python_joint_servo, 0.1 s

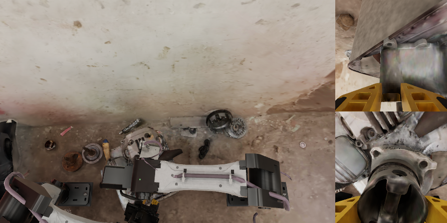R joints 86 108 89 -64 9 94, 49 40 109, 15 11 -98, -14 -98 -13, 58. L joints -113 103 64 -54 -35 86, -25 29 56, 55 -18 -82, 33 94 1, 18. Camera -27 -47 893, 35 2 -94, 0 -100 -2
right.servo_j([1.501, 1.885, 1.554, -1.118, 0.151, 1.644])
right.gripper.move(0.058)
left.servo_j([-1.965, 1.805, 1.114, -0.935, -0.606, 1.503])
left.gripper.move(0.018)

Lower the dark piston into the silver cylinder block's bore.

right.servo_j([1.497, 2.021, 1.690, -1.254, 0.120, 1.634])
right.gripper.move(0.018)
left.servo_j([-1.964, 1.807, 1.110, -0.937, -0.598, 1.499])
left.gripper.move(0.000)
